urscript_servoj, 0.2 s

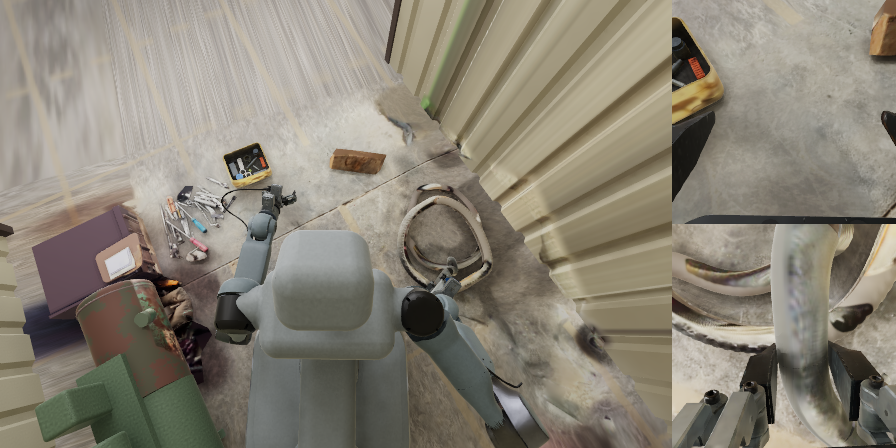R joints -137 51 46 127 76 -12 37, 130 -426 183, 37 -24 -90, -58 -82 -2, 33. L joints 71 -74 -25 -101 -13 38 1, 536 220 215, 79 -11 -60, -15 -99 -2, 101. Camera -47 -21 1514, 31 1 -95, 2 -100 0
servoj([-2.3854, 0.8970, 0.8035, 2.2134, 1.3347, -0.2015, 0.6506]) # right
rq_move(173) # right
servoj([1.2330, -1.2935, -0.4294, -1.7601, -0.2298, 0.6550, 0.0187]) # left
rq_move(0) # left

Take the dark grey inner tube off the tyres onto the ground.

servoj([-2.4211, 0.9527, 0.8100, 2.2053, 1.3419, -0.1673, 0.6770]) # right
rq_move(255) # right
